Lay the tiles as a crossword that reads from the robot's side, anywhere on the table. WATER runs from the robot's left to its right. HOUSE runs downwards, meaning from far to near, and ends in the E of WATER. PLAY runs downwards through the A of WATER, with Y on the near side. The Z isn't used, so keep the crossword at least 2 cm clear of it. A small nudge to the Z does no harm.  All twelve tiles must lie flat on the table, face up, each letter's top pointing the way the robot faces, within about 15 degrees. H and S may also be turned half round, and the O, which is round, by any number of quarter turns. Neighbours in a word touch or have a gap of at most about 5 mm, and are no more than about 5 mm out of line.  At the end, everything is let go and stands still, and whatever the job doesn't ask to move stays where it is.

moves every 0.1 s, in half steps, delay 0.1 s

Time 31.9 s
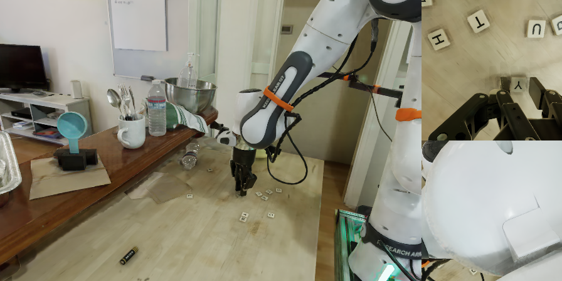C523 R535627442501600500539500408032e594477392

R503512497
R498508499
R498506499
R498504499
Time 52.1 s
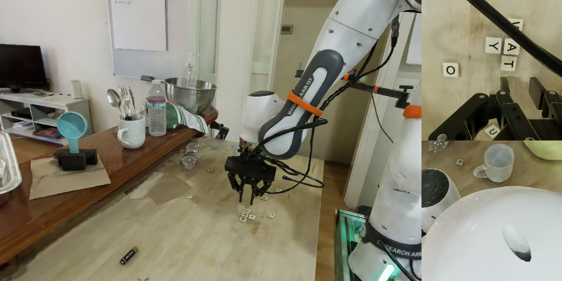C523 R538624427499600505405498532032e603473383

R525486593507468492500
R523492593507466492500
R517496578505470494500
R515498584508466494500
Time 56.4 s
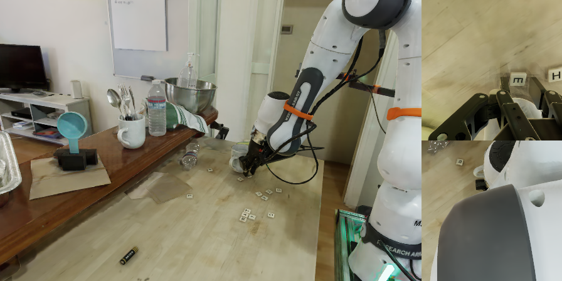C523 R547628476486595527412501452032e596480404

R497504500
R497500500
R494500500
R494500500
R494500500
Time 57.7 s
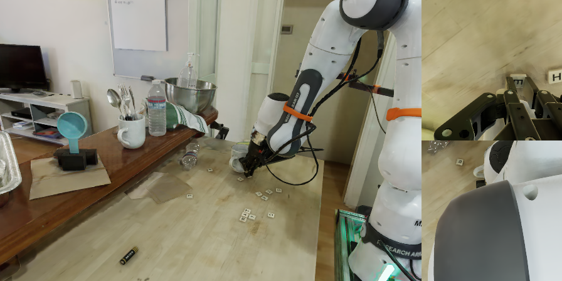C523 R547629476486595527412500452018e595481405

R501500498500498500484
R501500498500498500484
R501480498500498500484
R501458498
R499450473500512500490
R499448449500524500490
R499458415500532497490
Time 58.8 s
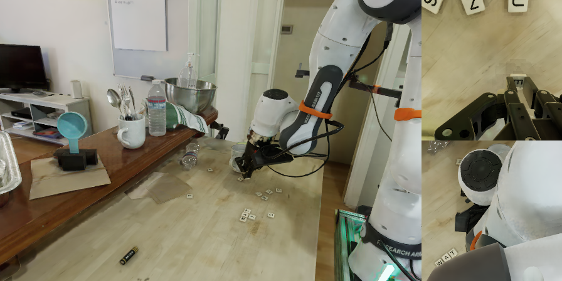C523 R543623463489595529405499469017e599477396

R511484425501532496490
R510482424503534497490
R508482420503538497490
R506482413504542495490
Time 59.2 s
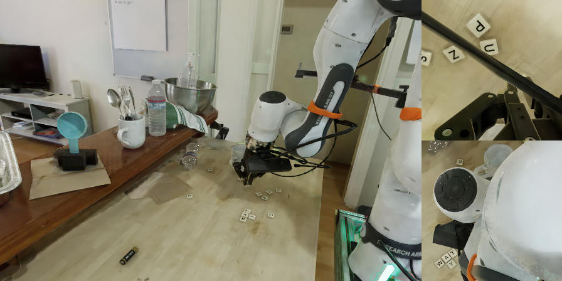C523 R542623451494595529401498485017e602475391

R503482410504544495490
R505482417504544495490
R506482423504546495490
R510484448501534496490
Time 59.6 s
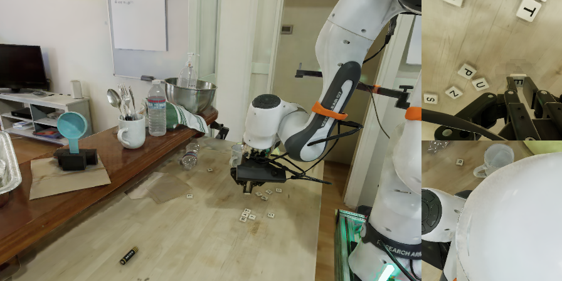C523 R540623438500595530400498506017e604474386

R511488454501534496490
R512490458501536496490
R514492465501530496490
R512494465501530496490
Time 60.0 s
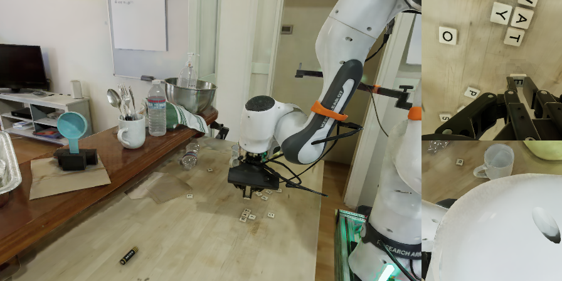C523 R539623431505595529403499522017e604473384

R512496468501530496490
R511496472501528496490
R510496477501524496490
R509500484501516496490
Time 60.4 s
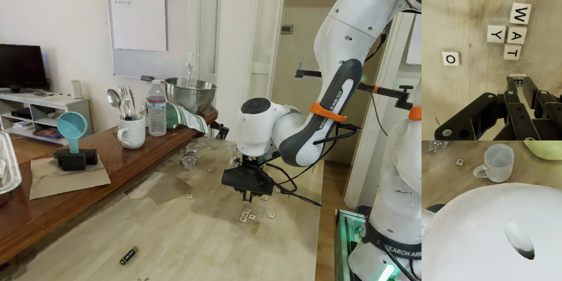C523 R539624427509596528406498535017e603473383

R509506489502510494490
R511512494501506493490
R510514495501504493490
R508510497501502493490
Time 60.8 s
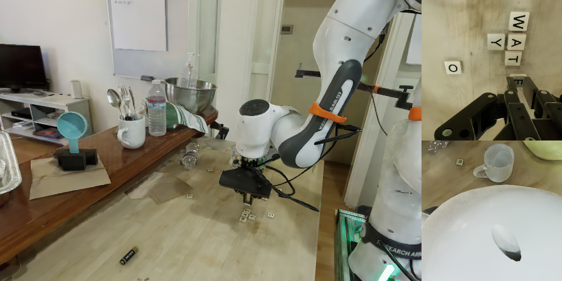C523 R540625426510596528408498539017e603473383

R506506500
R502500501
hold
R499498502
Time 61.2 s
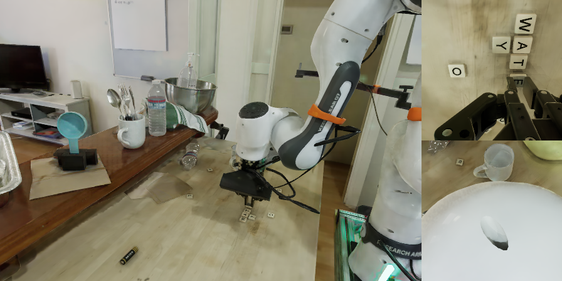C523 R541626425511596527408500540017e601474384

R499498502
hold
R502498504
R503498505
R502498504
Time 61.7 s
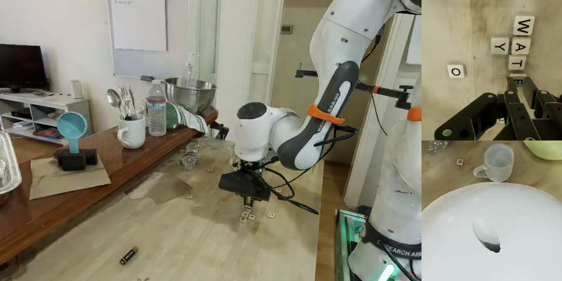C523 R540626425512595528408500540017e601474383

R503500503
hold
hold
hold
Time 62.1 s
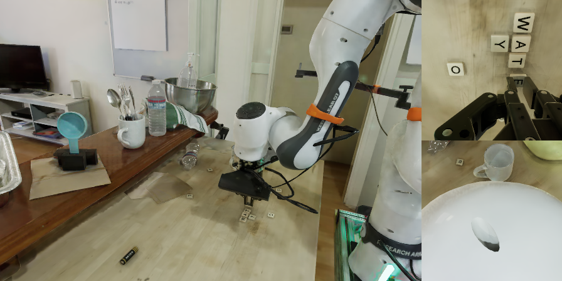C523 R540626426513595529408501540017e601474383

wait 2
R500506497
R500512497
R500512497
R500514497
R498512496
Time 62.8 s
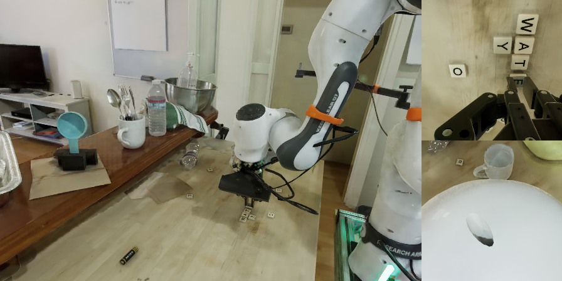C523 R541627425514595528408502540017e600474384

R495508496
R493506499
R492504501
R492502501
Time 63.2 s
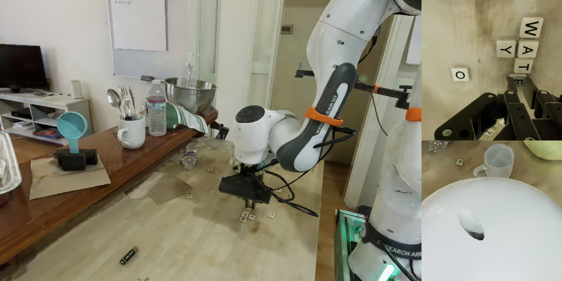C523 R542628425515595528409502541017e599474384

R492502501
R492502501
R492502501
R494502500
hold
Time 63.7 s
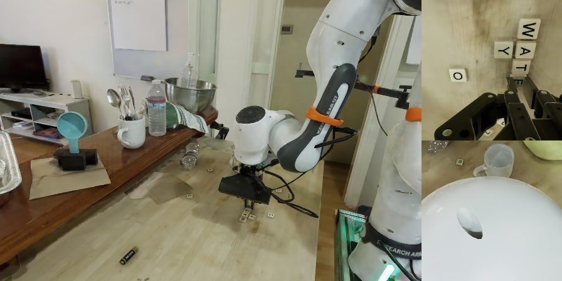C523 R541628425514595528408501540017e599474384

hold
hold
hold
hold
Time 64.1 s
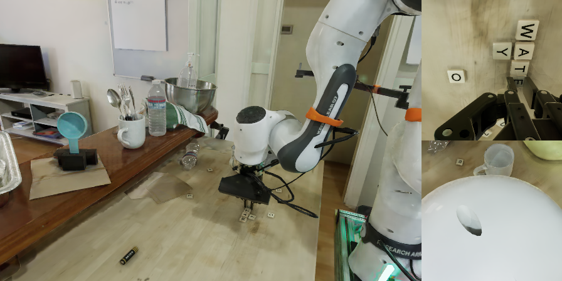C523 R540628425513595528408501540017e599474384

R502500501500500500514
R502498501500500500512
R502498501500500500512
hold
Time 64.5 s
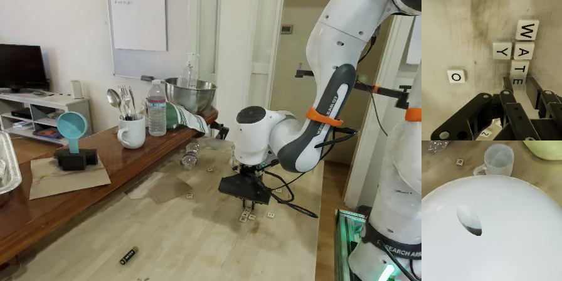C523 R541628425513595528408501540027e599474384

R502480501
R502460501
R479454506493514505500
R461450509485528508500
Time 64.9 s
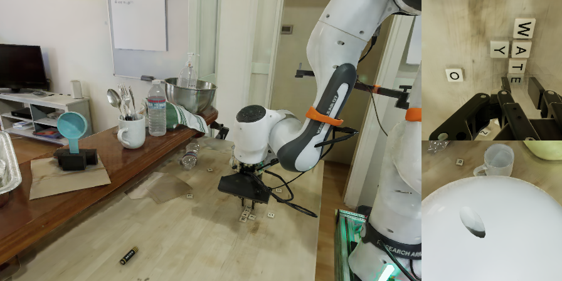C523 R540627425512595528409499541029e599474384

R439462513479536509500
R423476516477538509500
R433488511480530504500
R427502508478530505500
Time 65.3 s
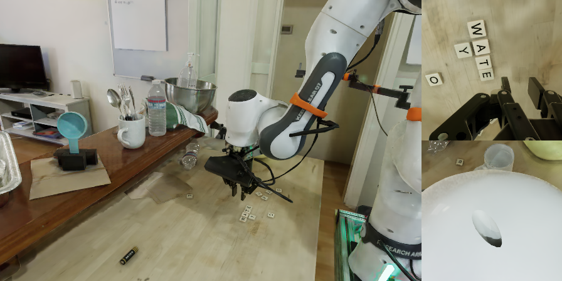C523 R530621429508598519418496557029e600474384

R421510506476532506500
R438510502480526504500
R432510502479528506500
R428510501478532510500
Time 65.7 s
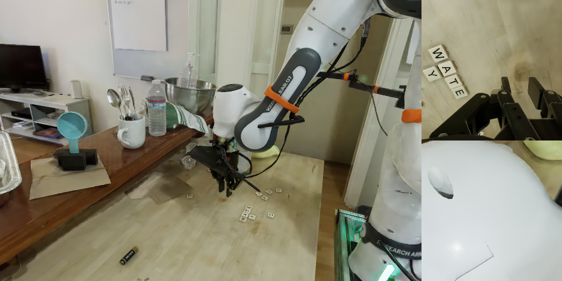C523 R520621432504599510429496571029e593476387

R418506501476538516500
R414504502476540519500
R414502502476542522500
R416502502479542524500
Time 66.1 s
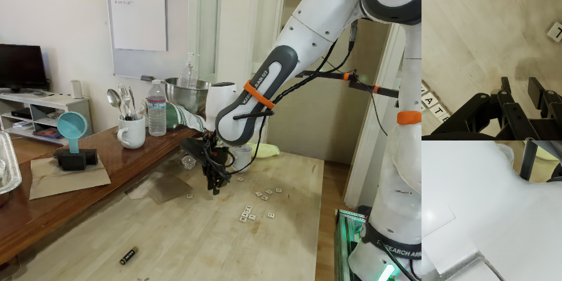C523 R510621435497600501446497584029e587479389

R421502500482542527500
R426504497484544528500
R433508495485544529500
R441510492487542528500
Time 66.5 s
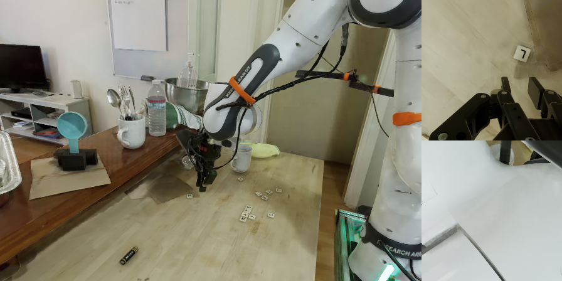C523 R500621437483599497469498595029e584481392

R457510489490530521500
R462510489492528519500
R466508487493526520500
R466508487493526520500
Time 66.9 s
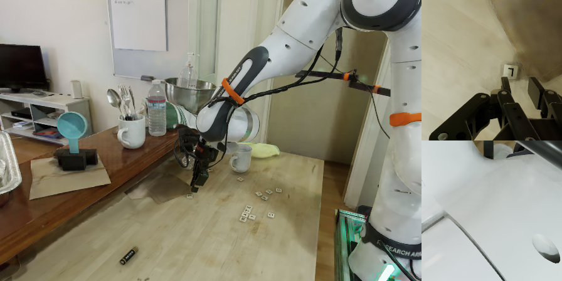C523 R494623439472596498488498599029e581482393

R476512485495516515500
R485518484495506509500
R489520482496500505500
R489518482
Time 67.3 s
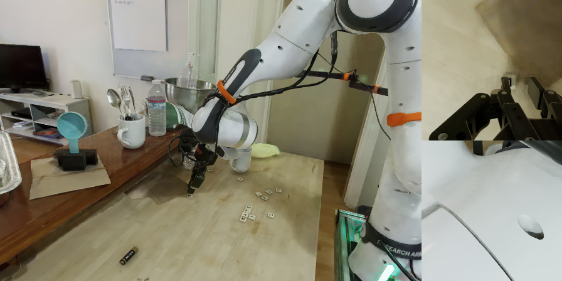C523 R492624439466594500498499600029e579484395

R487512484
R486506483
R486502483
R487500481
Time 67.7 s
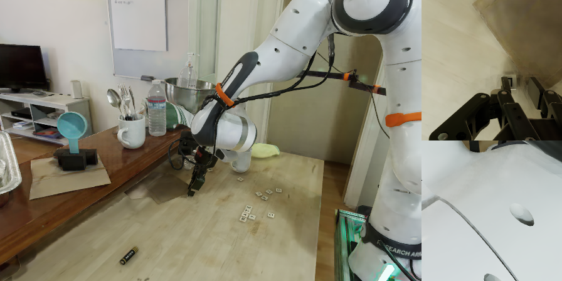C523 R492626439466594501498499600029e578485396

R489500482
R489500482
R490500484
R494500489
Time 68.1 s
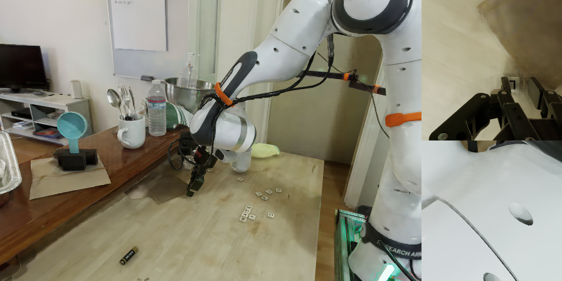C523 R491626438465594500497499600029e578485396

R497502495
hold
hold
hold
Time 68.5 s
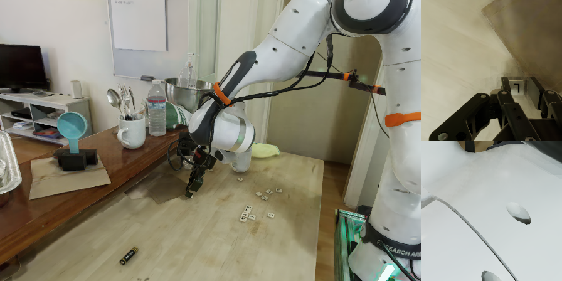C523 R490626437464593499497500600029e578485396

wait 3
R501504498
R501510498
R500510500
R502512501
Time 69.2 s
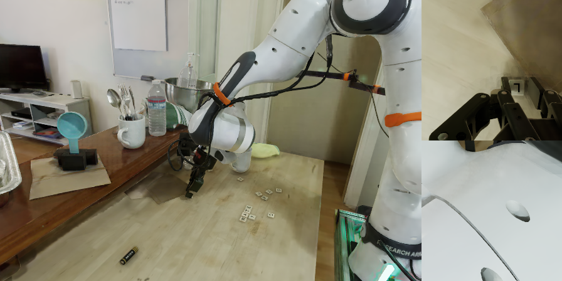C523 R490627437464593499497500600029e577485396

R502510501
R502506501
R502504501
hold
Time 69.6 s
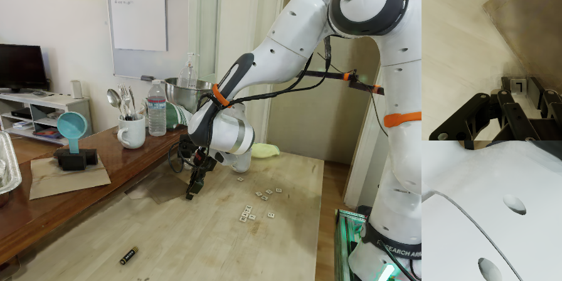C523 R491628436465594498496501600029e577486397

hold
hold
R502500504
R502500504
